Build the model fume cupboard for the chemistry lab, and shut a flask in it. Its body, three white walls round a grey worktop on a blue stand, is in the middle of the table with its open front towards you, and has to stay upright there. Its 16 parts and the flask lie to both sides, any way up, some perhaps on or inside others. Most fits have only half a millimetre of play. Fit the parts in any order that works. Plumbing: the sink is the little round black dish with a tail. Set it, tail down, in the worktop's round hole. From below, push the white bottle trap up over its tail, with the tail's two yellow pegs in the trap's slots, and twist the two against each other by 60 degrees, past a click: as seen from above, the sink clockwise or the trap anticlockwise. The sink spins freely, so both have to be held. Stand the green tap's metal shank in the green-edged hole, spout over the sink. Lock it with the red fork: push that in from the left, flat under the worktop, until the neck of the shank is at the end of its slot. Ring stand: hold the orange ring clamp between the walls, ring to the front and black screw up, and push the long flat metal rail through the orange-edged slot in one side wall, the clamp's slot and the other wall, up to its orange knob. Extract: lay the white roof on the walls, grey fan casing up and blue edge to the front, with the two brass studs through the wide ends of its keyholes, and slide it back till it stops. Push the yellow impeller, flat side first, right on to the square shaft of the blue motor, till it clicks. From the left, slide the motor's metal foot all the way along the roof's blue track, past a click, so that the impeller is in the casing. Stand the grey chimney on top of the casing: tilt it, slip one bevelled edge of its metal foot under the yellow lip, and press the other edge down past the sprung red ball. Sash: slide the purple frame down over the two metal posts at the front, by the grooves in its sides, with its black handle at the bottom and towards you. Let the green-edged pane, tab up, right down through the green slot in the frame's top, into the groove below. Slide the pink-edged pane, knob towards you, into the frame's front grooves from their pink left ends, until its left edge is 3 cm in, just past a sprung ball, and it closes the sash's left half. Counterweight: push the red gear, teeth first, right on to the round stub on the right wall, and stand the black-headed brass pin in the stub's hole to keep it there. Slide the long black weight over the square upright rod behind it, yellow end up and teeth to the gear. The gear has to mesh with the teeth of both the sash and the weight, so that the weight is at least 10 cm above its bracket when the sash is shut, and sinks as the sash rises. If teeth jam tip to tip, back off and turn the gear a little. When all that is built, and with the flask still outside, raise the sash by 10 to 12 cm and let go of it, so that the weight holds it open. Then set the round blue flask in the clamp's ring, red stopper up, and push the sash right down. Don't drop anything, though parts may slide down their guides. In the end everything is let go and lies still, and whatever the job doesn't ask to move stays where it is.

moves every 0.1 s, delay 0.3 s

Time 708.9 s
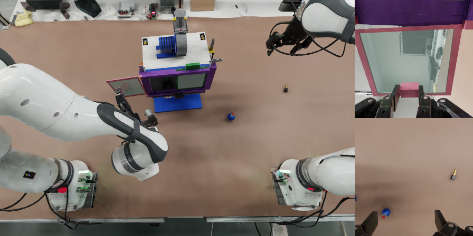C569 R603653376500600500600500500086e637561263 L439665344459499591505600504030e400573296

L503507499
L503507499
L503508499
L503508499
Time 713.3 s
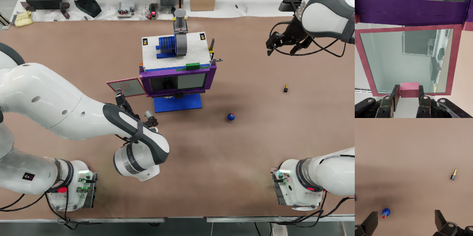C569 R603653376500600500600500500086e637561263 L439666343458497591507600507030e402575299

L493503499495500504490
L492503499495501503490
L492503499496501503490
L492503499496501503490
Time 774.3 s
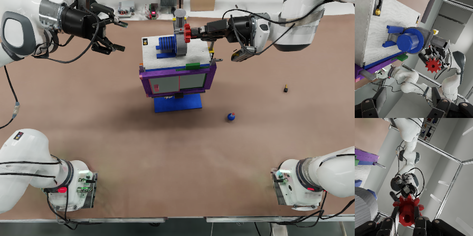C569 R514612366401497489508411455024e629562277 L458615364594531484535415540076e304625305

R540513493494499500490 L478510505505504513500
R545515494493499500490 L474512506506504514500
R538510495494499501490 L479508506505503511500
R538512495494500501490 L477509508506502512500
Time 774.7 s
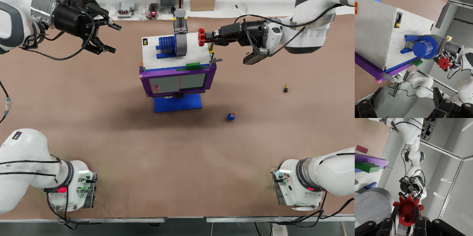C569 R523617367401498489506408461024e631562277 L452619365589542483546419536076e303620301

R537515495494499501490 L475512508507503514500
R540520496493499500490 L472515509508504516500
R533515496494499501490 L477511509507503513500
R532520499493500501490 L476510510507503513500
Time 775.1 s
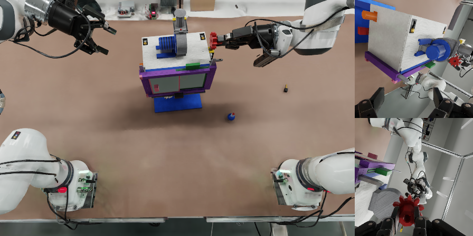C569 R534623368401499489504406466024e632562277 L446623365583553482556424532076e304616298

R530525500492499501490 L474512510507503514500
R531532501491499501490 L470514510508504516500
R525526501493499502490 L476510510507503512500
R524529503492499502490 L474510510507503513505
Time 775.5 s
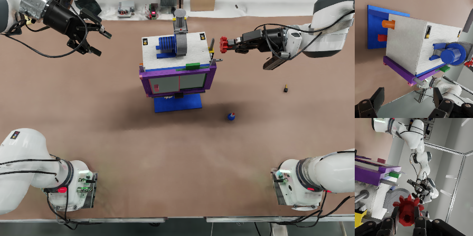C569 R545629369401502490501404473024e634562279 L438628366573565482568431527076e305611296

R523532503492499501490 L472512510508504514505
R525536504492498501490 L468515510508504516500
R519527502494499502490 L475510510507504513500
R514526503494499502490 L470512511507504515500
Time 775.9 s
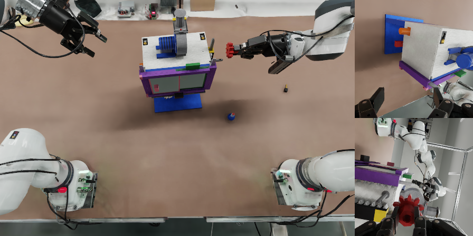C569 R552638371400502490500402479024e634563283 L432631367565574483575438523079e306607294

R508526503494498502490 L464515511508505518500
R504520502496498502490 L468513511508505516500
R494512500497498502490 L464514511508505518500
R485505498499498503490 L461516512509505520500
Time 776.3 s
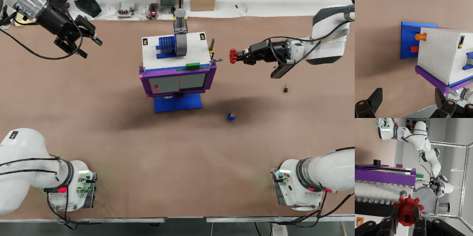C569 R557648372400503491498401488024e634565290 L423637368552584485585450517081e307603292

R484500497500498503490 L466512511508505517500
R485497497500499503490 L464513511508505519500
R490497499 L460516511508506520500
R494498502 L466513510507506517500
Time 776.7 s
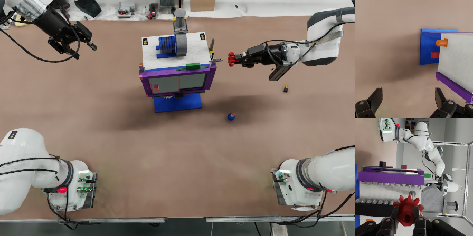C569 R556652372401504489497400490024e633566294 L415642370539591488592463513081e309599290

R496498503500502503490 L464515509507506518505
R496498503500502503490 L461517509508506520505
R496498502 L462517507508506520505
R497499501 L466515506507506518500
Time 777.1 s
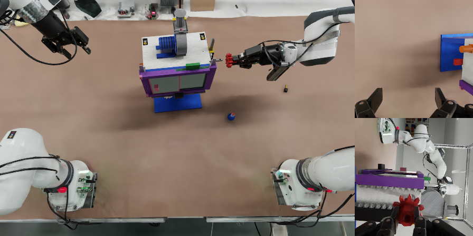C569 R554652371401503488498401490024e633567294 L404647372520598493598480507081e312594287

L478506492507508515489
L488497479508509513489
R502500500 L495490466510511512471
R502499499 L498486459512512512482
